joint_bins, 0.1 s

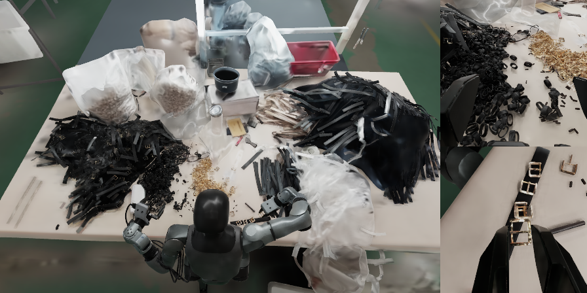R joints -94 -89 125 14 39 -61 65, 154 -210 77, -33 55 -77, 85 53 1, 17. L joints 11 18 78 -42 -23 50 -82, 158 281 149, 90 -34 -27, -35 -94 0, 82. Camera -153 -23 1159, 52 3 -85, 6 -100 1

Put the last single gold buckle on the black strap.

128 128 128 128 128 128 128 34 128 128 128 128 128 128 128 255
